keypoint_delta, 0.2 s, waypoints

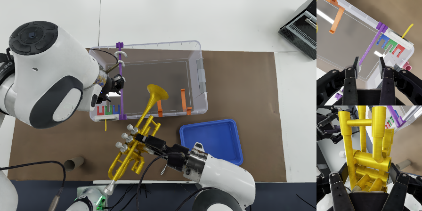R -55 524 -55, -89 33 33, 17 89 -42, 76. L -164 550 111, 6 100 -6, -82 2 -57, 39. Camera 891, 1 99 13, 100 -1 0

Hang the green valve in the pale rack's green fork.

R500500500507536484493464517 L503479502542487453527491457
